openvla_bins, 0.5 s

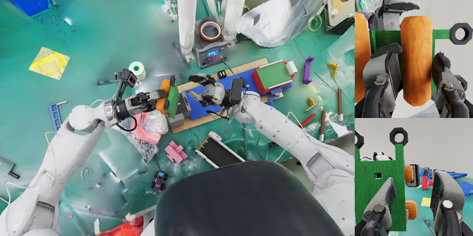R 43 -104 760, -84 -27 -47, 18 -96 22, 46. L -41 -66 750, 95 -31 -6, -13 -21 -97, 35. Camera 1044, 0 -22 -98

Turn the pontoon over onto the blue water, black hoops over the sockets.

109 133 124 128 128 128 96 115 130 142 123 137 119 0
